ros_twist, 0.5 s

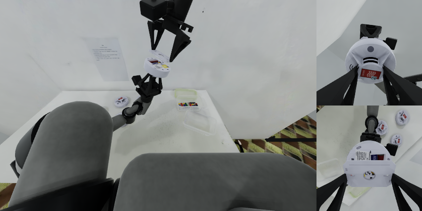R 412 45 386, -1 33 -94, 64 73 24, 77. L 409 74 312, 1 -34 94, -69 68 25, 43. Base. Camera 64 58 494, 70 1 -72, 0 -100 -1

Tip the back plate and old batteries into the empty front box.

right_twist: {linear: {x: 0.007, y: -0.156, z: 0.065}, angular: {x: 0.01, y: -0.03, z: 0.04}}
right_gripper: {position: 0.068}
left_twist: {linear: {x: 0.002, y: -0.010, z: -0.016}, angular: {x: 0.06, y: 0.02, z: -0.06}}
left_gripper: {position: 0.000}
cmd_vel: {linear: {x: 0.000, y: 0.000}, angular: {z: 0.004}}
